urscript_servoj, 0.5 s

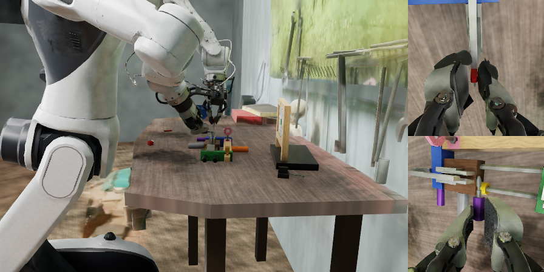R joints -17 -56 -19 -122 69 45 -46, 326 17 86, 53 39 -75, -8 -86 -51, 11. L joints -22 -53 52 -94 33 -35 -15, 389 199 74, -5 -25 -97, -98 18 0, 6. Camera 214 -1083 336, 10 97 -24, 99 -11 0
servoj([-0.2906, -0.9840, -0.3313, -2.1231, 1.2028, 0.7774, -0.7961]) # right
rq_move(232) # right
servoj([-0.3825, -0.9249, 0.9084, -1.6324, 0.5726, -0.6148, -0.2601]) # left
rq_move(243) # left

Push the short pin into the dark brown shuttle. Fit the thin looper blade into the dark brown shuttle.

servoj([-0.4175, -1.2451, -0.3460, -1.9321, 1.3426, 0.7355, -1.0437]) # right
rq_move(255) # right
servoj([-0.3825, -0.9251, 0.9079, -1.6324, 0.5726, -0.6148, -0.2592]) # left
rq_move(255) # left
